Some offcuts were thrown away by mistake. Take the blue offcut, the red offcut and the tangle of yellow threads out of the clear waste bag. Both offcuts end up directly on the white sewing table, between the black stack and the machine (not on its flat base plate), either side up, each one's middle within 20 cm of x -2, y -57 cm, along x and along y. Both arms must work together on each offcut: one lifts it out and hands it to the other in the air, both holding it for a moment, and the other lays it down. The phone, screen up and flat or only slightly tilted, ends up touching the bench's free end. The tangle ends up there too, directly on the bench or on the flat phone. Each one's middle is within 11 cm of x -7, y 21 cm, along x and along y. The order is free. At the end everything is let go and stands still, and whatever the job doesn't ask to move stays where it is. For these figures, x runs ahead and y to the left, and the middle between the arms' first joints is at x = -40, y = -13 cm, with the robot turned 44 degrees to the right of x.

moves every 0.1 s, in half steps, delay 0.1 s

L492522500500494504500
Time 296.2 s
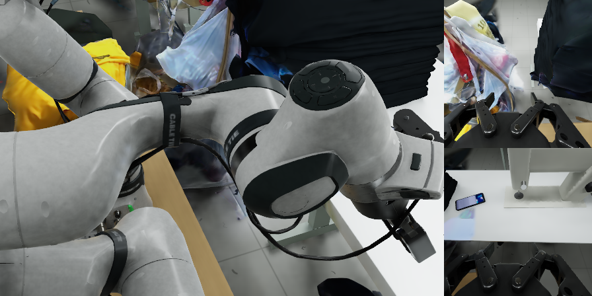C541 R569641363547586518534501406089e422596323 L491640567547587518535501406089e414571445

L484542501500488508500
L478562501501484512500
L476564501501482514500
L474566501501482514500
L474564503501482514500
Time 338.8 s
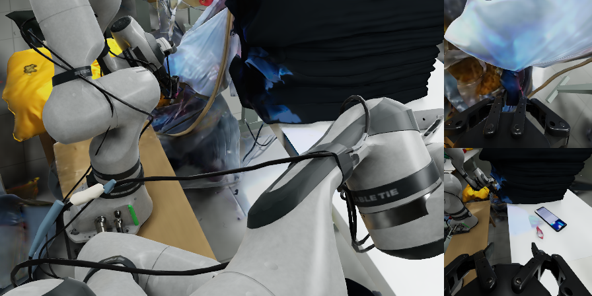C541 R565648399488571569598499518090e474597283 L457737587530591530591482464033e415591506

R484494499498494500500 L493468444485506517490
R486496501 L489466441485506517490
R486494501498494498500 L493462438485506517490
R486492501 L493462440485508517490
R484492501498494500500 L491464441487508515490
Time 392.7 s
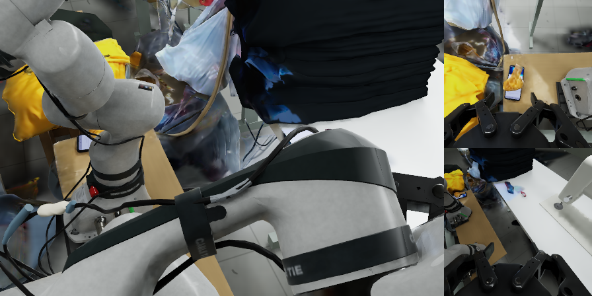C541 R557633339512584553597500478090e434607293 L404701523532594510535498406089e421576420

hold
hold
hold
hold
hold
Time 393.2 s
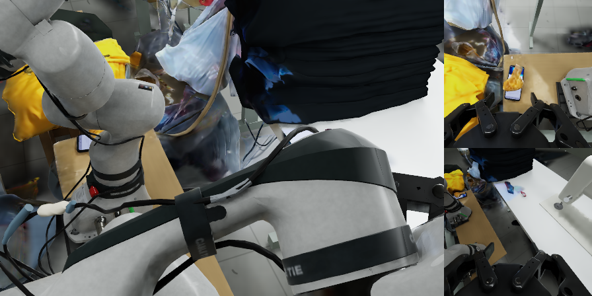C541 R557633339512584553597500478090e434607293 L404701523532594510535499406089e421576420

hold
hold
hold
hold
hold
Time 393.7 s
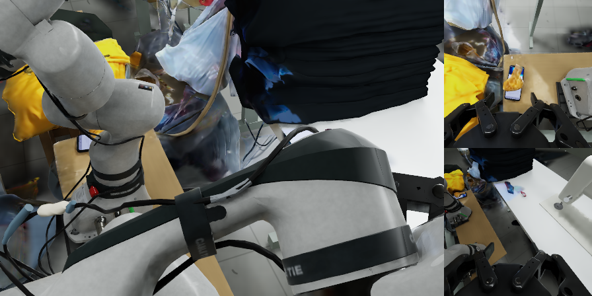C541 R557633339512584553597500478090e434607293 L404701523532594510535499406089e421576420

done
